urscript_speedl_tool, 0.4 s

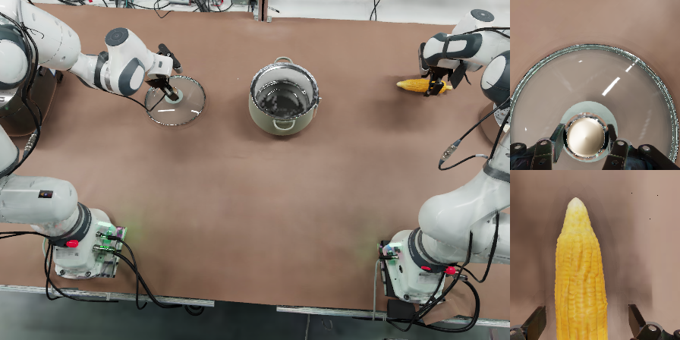R 691 1057 789, -1 100 0, 9 0 100, 86. L -310 1019 722, 20 97 15, 60 0 -80, 47. Camera 1071, 1 93 37, 100 -1 0

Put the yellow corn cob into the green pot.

speedl(in_tool([0.000, -0.001, 0.001, 0.00, 0.00, 0.00]), a=5) # right
rq_move(127) # right
speedl(in_tool([0.000, 0.000, -0.001, 0.00, 0.00, 0.00]), a=5) # left
rq_move(235) # left
